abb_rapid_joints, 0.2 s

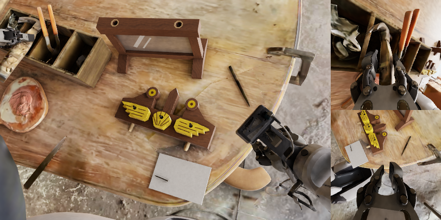R joints 0 -12 -23 -121 -25 -11 16, 363 -151 148, 36 68 -64, 88 -47 0, 14. L joints 15 -39 -4 -18 -26 -30 -54, 531 585 113, 50 -23 -84, 17 -92 36, 40. Camera 179 -161 851, 26 30 -92, 27 -94 -23
T_ROB_R: MoveAbsJ [0.4,-12.3,-22.7,-121.2,-25.1,-11.4,15.8], vmax, fine, tool0;
T_ROB_R: g_MoveTo 14.0;
T_ROB_L: MoveAbsJ [15.5,-39.2,-3.8,-18.0,-26.3,-30.0,-53.5], vmax, fine, tool0;
T_ROB_L: g_MoveTo 39.6;

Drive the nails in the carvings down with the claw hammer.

T_ROB_R: g_MoveTo 13.8;
T_ROB_L: MoveAbsJ [15.6,-38.2,-3.5,-20.0,-25.7,-29.1,-52.7], vmax, fine, tool0;
T_ROB_L: g_MoveTo 0.0;
